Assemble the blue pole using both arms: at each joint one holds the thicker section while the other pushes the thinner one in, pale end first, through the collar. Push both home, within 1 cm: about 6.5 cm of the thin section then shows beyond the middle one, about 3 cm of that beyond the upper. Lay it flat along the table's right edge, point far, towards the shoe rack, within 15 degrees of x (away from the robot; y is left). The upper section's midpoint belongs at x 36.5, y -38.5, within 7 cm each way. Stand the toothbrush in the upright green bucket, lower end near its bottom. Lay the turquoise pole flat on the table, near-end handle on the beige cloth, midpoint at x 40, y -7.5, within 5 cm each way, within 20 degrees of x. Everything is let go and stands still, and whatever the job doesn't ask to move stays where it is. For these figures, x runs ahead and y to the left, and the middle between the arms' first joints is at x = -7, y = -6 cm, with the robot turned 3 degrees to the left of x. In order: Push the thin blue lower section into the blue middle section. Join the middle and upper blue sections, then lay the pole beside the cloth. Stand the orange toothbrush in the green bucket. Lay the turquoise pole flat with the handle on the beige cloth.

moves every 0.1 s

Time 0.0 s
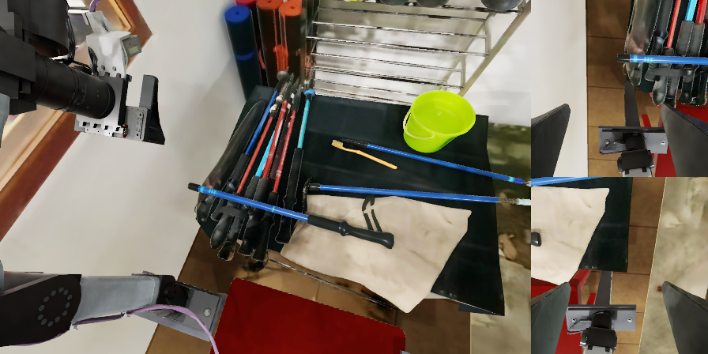C563 R603583271513588545597498476087 L430583316510589545597502476087

R501505505501496500479 L504502502502502501463
R502509510502493500479 L507503503505504501463
R503521522505483499489 L516506507511510503480
R504529531507475500500 L522505507517514505500
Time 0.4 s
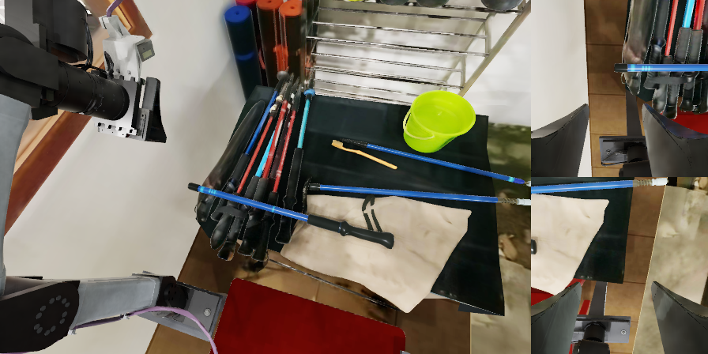C563 R605588277511586549599497483066 L435587320512586549595504470050

R504541540508465500500 L530505507523519507500
R504547548510457499500 L533508508527522509500
R503555554510451500500 L534512509527523511500
R501557555511449500500 L533514509527523512500
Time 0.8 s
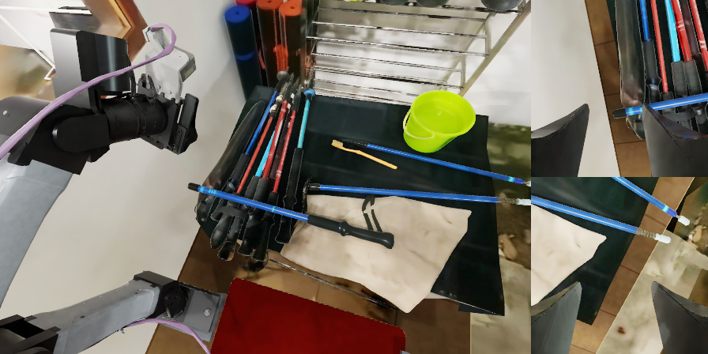C563 R610604293492581557598494521066 L449592325524568569584521450050

R501555556514447500500 L532515511527523513500
R500552556516447499500 L532515511527524513500
R501550558518447499500 L532515511528524513500
R504542564521447499500 L533515511528524514500
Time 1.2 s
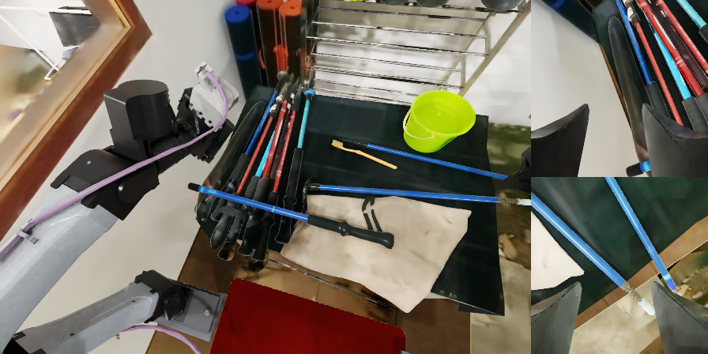C563 R612627309462578551576494565066 L462599331539546580567546441050

R506530560523452499500 L536516510528525514500
R506525556524457498500 L538516510528526514500
R504513543522467498500 L541519510528527514500
R503505534519475499500 L543524510527528515500
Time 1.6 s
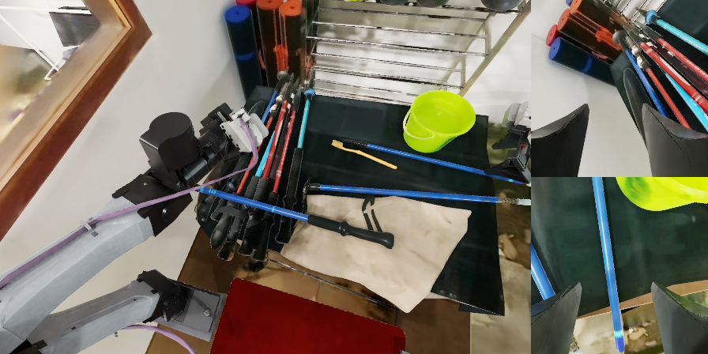C563 R614639322445572542547486587066 L472602336553524581550568447050

R501496522515485500500 L545526509526529516500
R500492517512491500500 L547525508527530516500
R499492510508495501500 L548523507528530515500
R499493508506497502500 L548524506528530515500
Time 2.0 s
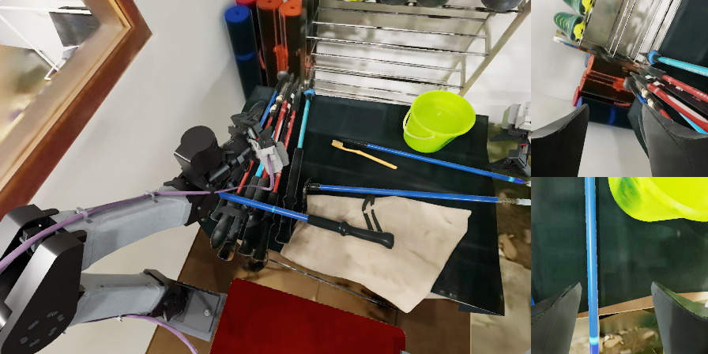C563 R615639327441570541536477590066 L486609342572508569528588461050

R498496506504498503500 L548524505529530514500
R498497505503499503500 L549519507530531513500
R499497504503500502500 L545507509530529510500
R499497503 L539498510529526507500
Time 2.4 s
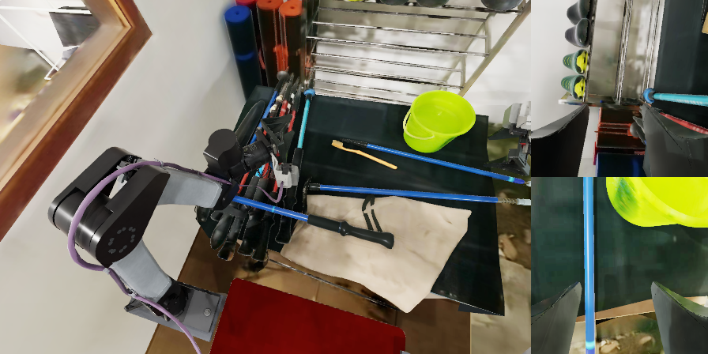C563 R614639328439568542535476590066 L502622345590504543505598482050

R500498501 L529493506524520505500
L522492504519515503500
L513488502513510501500
L507488503509506500500
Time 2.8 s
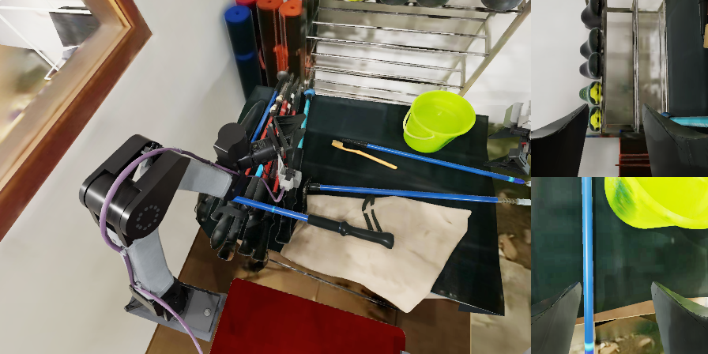C563 R614638328439567542535475590066 L509623345595502530499600496050

L503488504507503499500
L501489505505502498500
L501490506504501498500
L501490506503501498500
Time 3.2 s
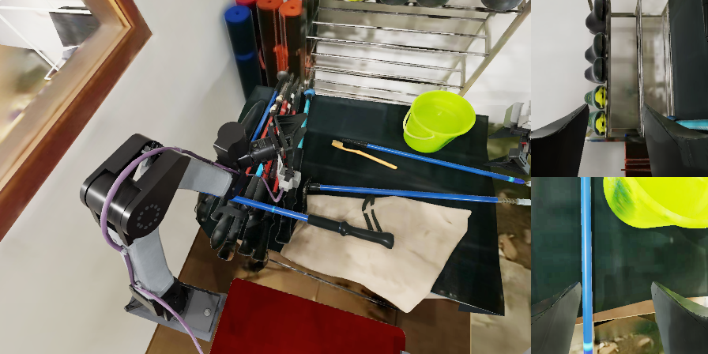C563 R614638328439567543535475590066 L509622345596501528499600499050

L501492505
L500495503
L500498502
R500498500
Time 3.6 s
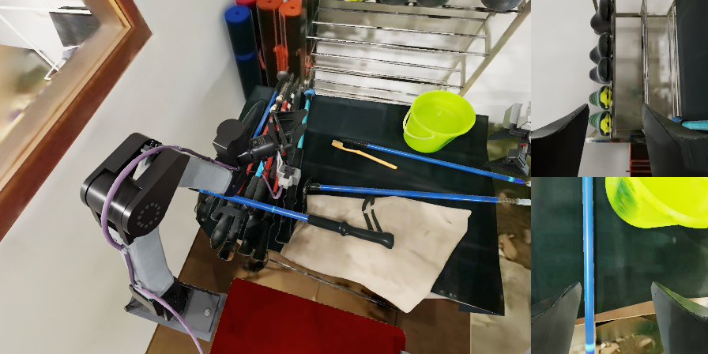C563 R614639328439567542535475590066 L509620346596499528500600501050

R500498500
R500498500
R500497500
R500497500
R500497500
R499497497499500500471
R498497495499499501471
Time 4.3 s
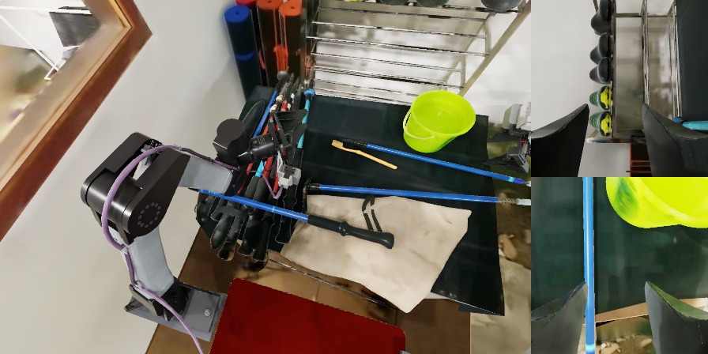C563 R614639328439567542535476590046 L509620346596499528500600501050

R497498492498499501484
R497499491
R497506492497499501500
R498512494497499502500
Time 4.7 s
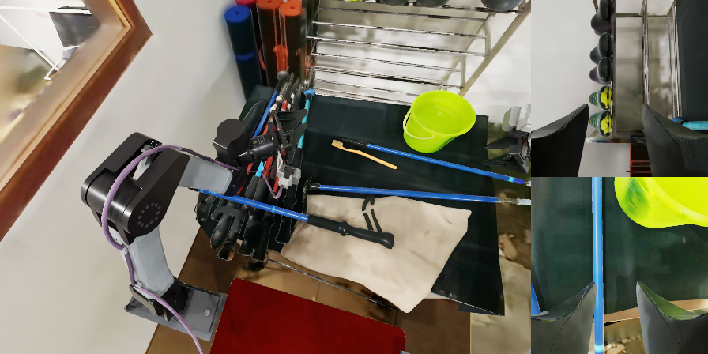C563 R613640326438567541536478591038 L509620346596499528500600501050

R498523495495499503500
R497534494493499504500
R497540494492499505500
R496545493490499505500
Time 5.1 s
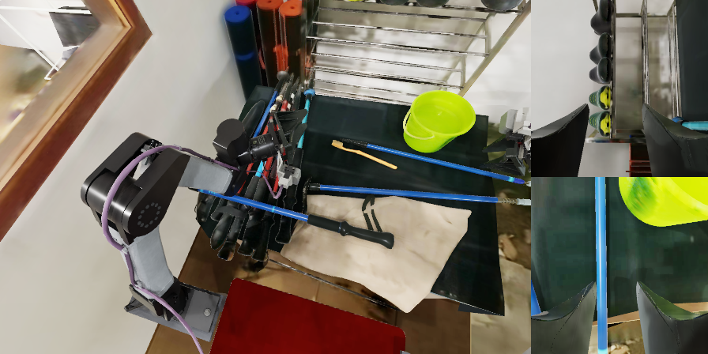C563 R613644325437567538536482591038 L509620346596499528501600501050

R496540493492499505500
R497531494494499504500
R498523495495499503500
R498521496496499502500
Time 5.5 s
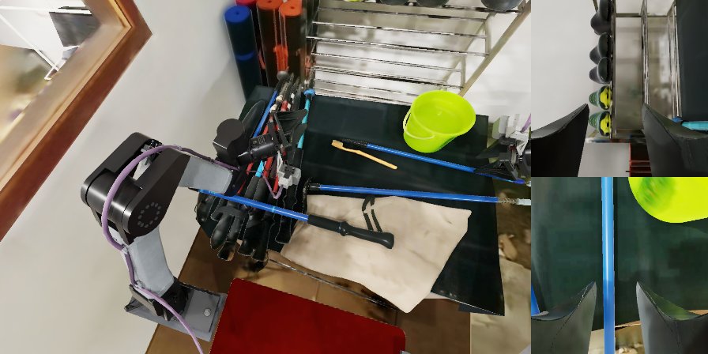C563 R612648324435567536537486592038 L509620346596499528501600501050

R498520496496499502500
R498519497496499502500
R498519497496499502500
R498519497497499502500
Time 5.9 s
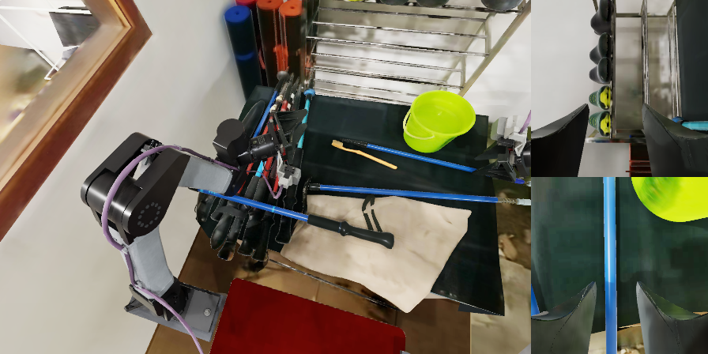C563 R612650324435567535537488592038 L509620346596499528501600501050

R499515498497499501500
R500507499
R500502500
R501502501
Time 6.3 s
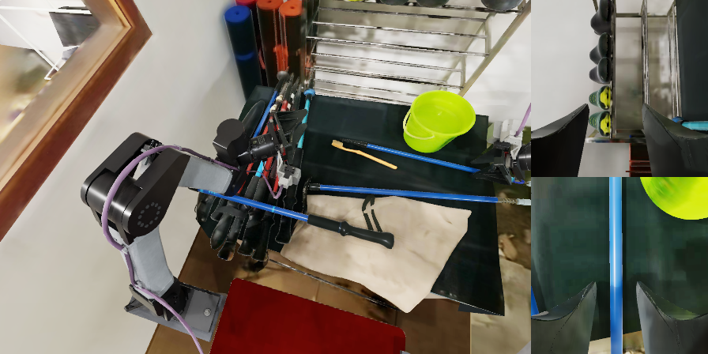C563 R612652323434567534537490593038 L509620346596499528501600501050

R501502501
R501502501
R501502501
hold
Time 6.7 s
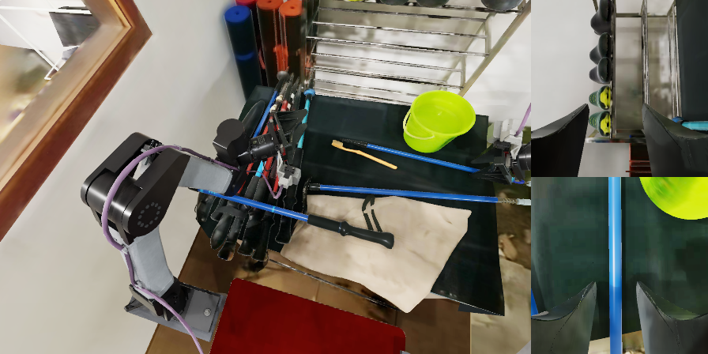C563 R612652323434567533537490593038 L509620346596499528501600501050

hold
hold
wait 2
R500502500500500500463
R501503499500500500463
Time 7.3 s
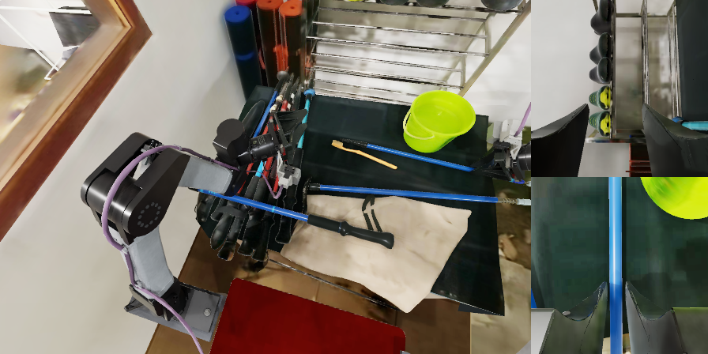C563 R612653323433567533536490593013 L509620346596499528501600501050

R500502499500500500484
R499501499500500500492
R500498499501500500492
R500495499501500499492
R499487497503500499492
R499478496504500498492
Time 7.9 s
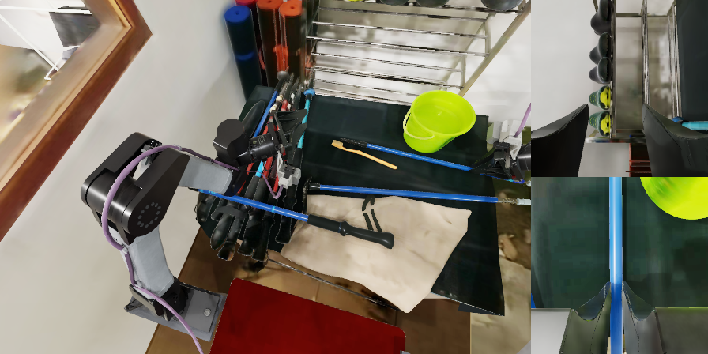C563 R612653323434567534536489593009 L509620346596499528501600501050

R498463492507500497492
R497448490510500496492
R497430491517500493492
R497415495524501492492
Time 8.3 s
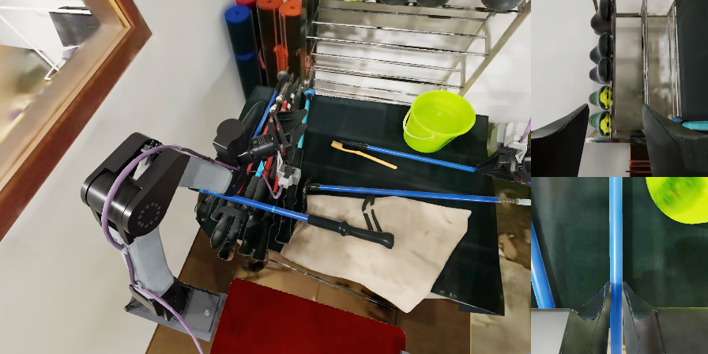C563 R611645320437568538534480592009 L509620346596499528501600501050

R490414498527501493492
R482420500528500494492
R466438505524499498492
R454451508519498500492
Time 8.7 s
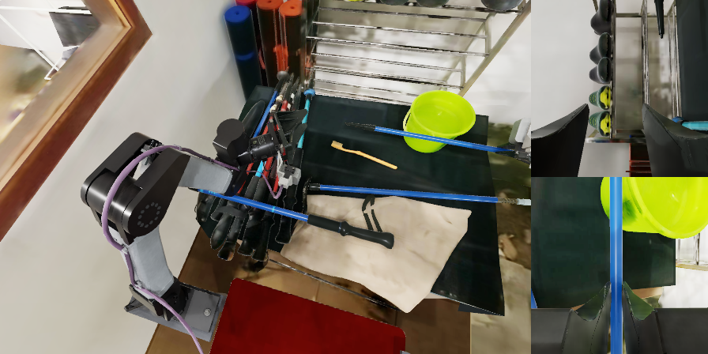C563 R610628323448563557529449581009 L509620346596499528501600501050

R437464512513497503492
R429472514510497505492
R430476514508499505492
R434478512506501504492
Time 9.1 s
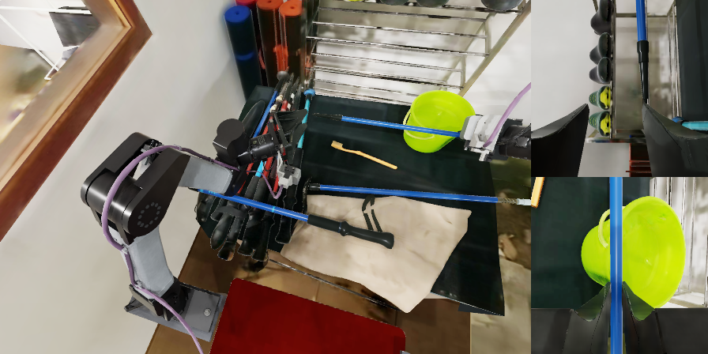C563 R589625332445555563522437575009 L509620346596499528501600501050

R438478511505501503492
R440478512506502503492
R448478511506502502492
R454478508505502502492
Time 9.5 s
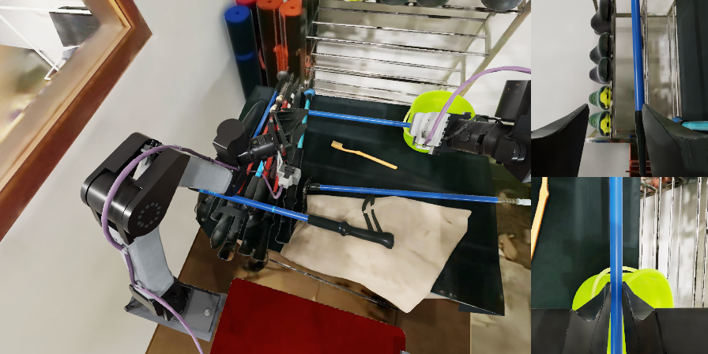C563 R570624339445552565520432570009 L509620346596499528501600501050

R469479504504502502492
R479482501503503503492
R489484498502503503492
R493486495501502503492
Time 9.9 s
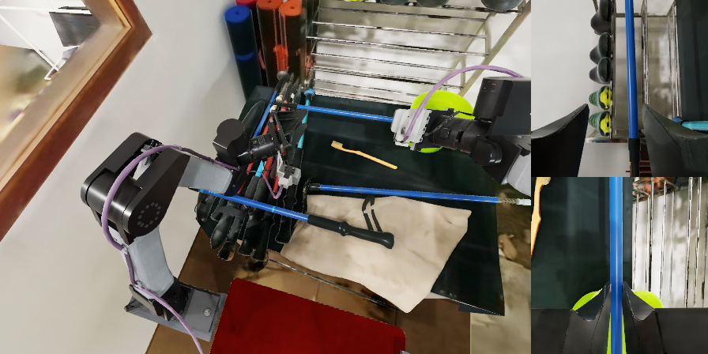C563 R564623342446550568521430568009 L509620346596499528501600501050

R494485494501501503492
R494484494501500503492
R494483494502499503492
R493483494502499503492
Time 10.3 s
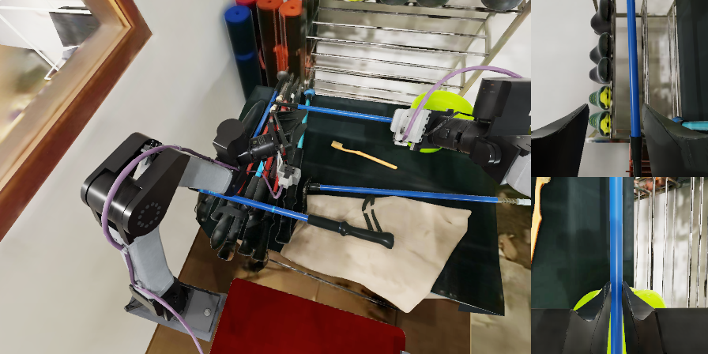C563 R565623341447551568522431569009 L509620346596499528501600501050

R494483495502499503492
R494483497502499502492
R496487498502499502492
R497493498
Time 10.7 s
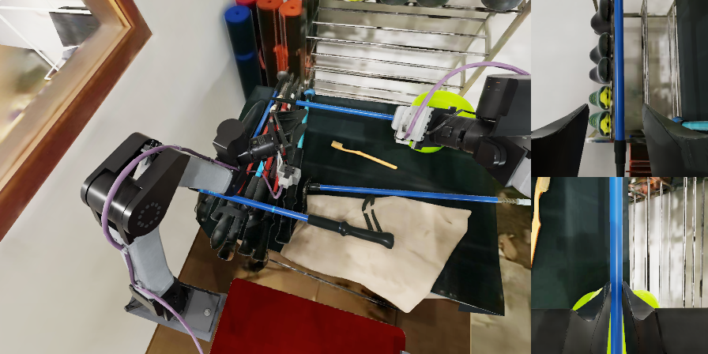C563 R563619340446548569523430567009 L509620346596499528501600501050

R498498499
hold
hold
hold
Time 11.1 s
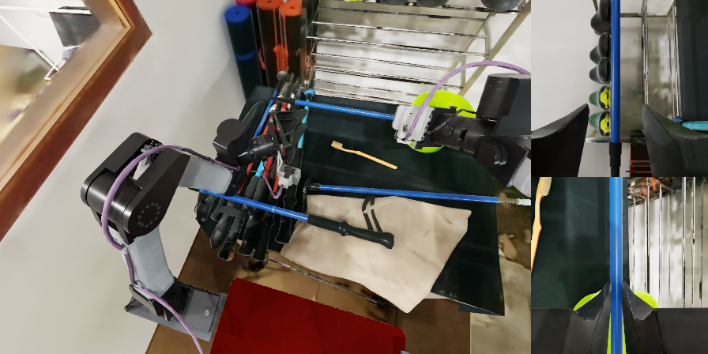C563 R563619340445548569523430567009 L509620346596499528501600501050

hold
L501500503
L502500506
L505499515
L507500522500501501500
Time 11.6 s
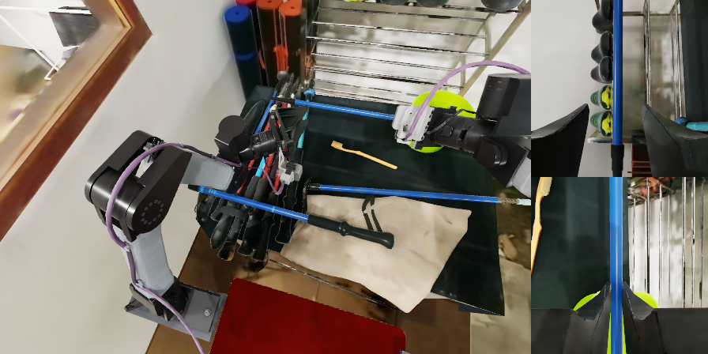C563 R563619340445548569523430567009 L510620350596499528501600502050

L508500525
L508500524500503501500
L507500517500504501500
L506501511500504501500
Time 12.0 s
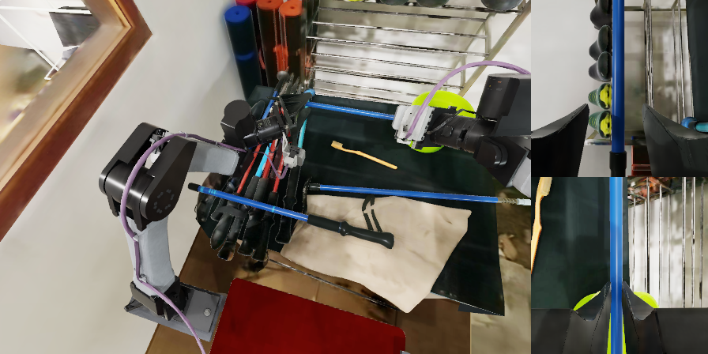C563 R563619340445548569523430567009 L513619358596499527501600501050

L504501504500503501500
L503502500
L502503498
L502503498
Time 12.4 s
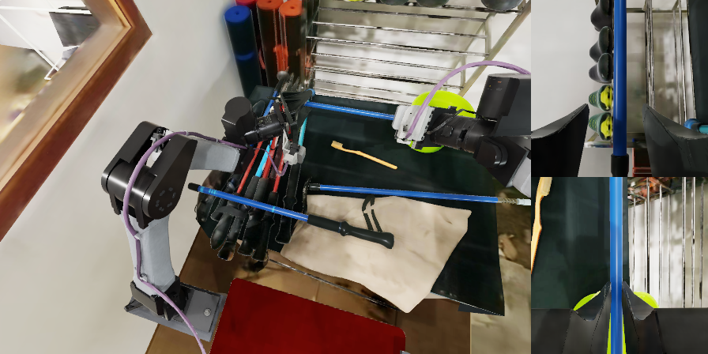C563 R563619340445548569523430567009 L513619359596499526501600501050

L502503498
L501502499
L501501499501501500460
L501500499501500500460
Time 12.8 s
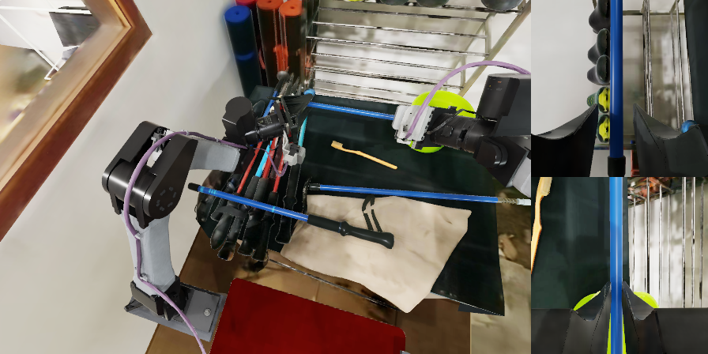C563 R563619340445548569523430567009 L513619359597500525500600501032

L500500499500500500468
L500498500501500500488
R501501500500500500540 L500498500501500500491
R501501500500500500540 L500498500501500500491
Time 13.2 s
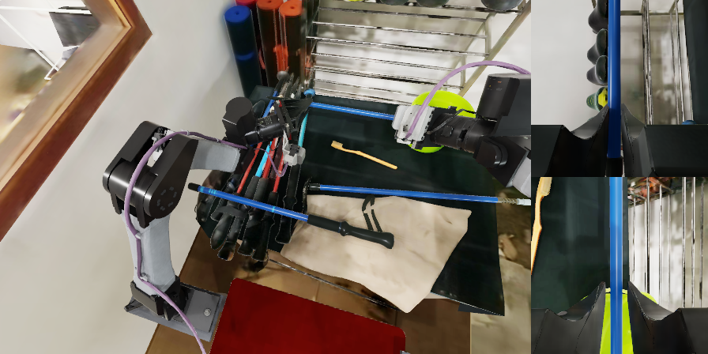C563 R563619340445548569523430567020 L513620359597500525500600501010

R500501500500500500530 L500498500500500500491
R501501500
R500498498
R499496496 L500498500
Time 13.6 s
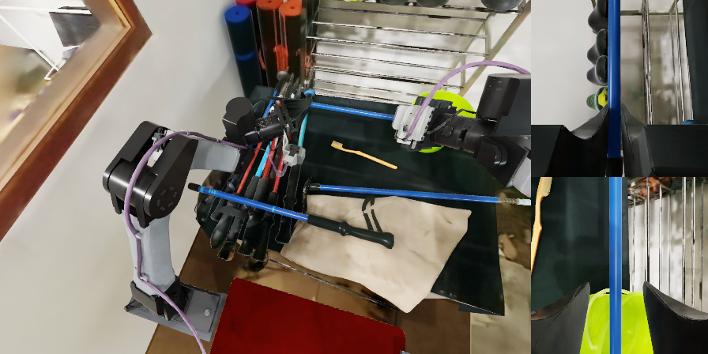C563 R563619340445548568523430567050 L513620359597500525500600501010

R497489490 L497498501
R495484485 L494498502
R488481479498500501490 L486498504
R483484476495500502490 L480497507
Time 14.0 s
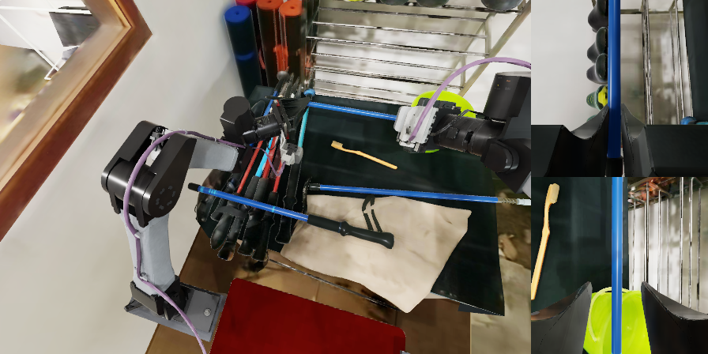C563 R560614335444548567522430568043 L511620360597500526500600501010

R471493470488500506494 L472495509
R464501467483501509500 L468493509500499499491
R457510466478501511500 L465489508500498499491
R456515466476501512500 L464484507500498499491
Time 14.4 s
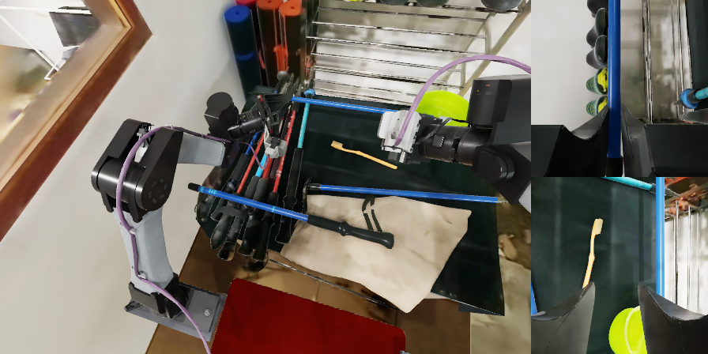C563 R547614324437554556525446580040 L500620366596500529500600501010

R457527475476497513526 L467481504500498499491
R458535482476493514526 L471478501
R460549489475489514514 L480480498500499499491
R460556494476486513500 L487484495
